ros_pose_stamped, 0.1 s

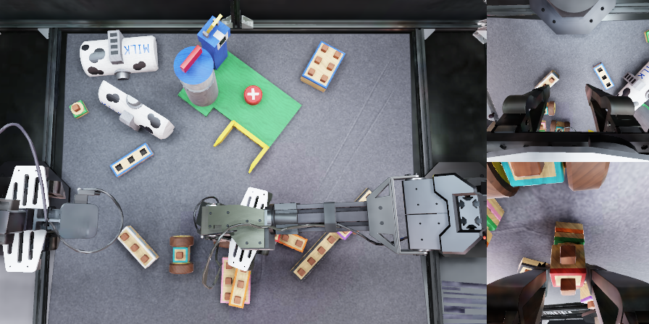R -52 -74 55, -14 -50 -86, 97 -26 0, 31. L -11 307 200, 0 -3 -100, 100 0 0, 53. Camera 2 -9 844, 12 0 -99, 0 -100 0
right_pose: {position: {x: -0.0522, y: -0.0735, z: 0.0551}, orientation: {x: 0.764, y: 0.586, z: -0.214, w: 0.162}}
right_gripper: {position: 0.0307}
left_pose: {position: {x: -0.0111, y: 0.3066, z: 0.1995}, orientation: {x: 0.708, y: 0.706, z: -0.012, w: 0.009}}
left_gripper: {position: 0.0533}

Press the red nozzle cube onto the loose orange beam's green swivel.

right_pose: {position: {x: -0.0521, y: -0.0719, z: 0.0536}, orientation: {x: 0.764, y: 0.588, z: -0.213, w: 0.159}}
right_gripper: {position: 0.0000}
left_pose: {position: {x: -0.0100, y: 0.3062, z: 0.1965}, orientation: {x: 0.707, y: 0.707, z: -0.003, w: 0.005}}
left_gripper: {position: 0.0540}
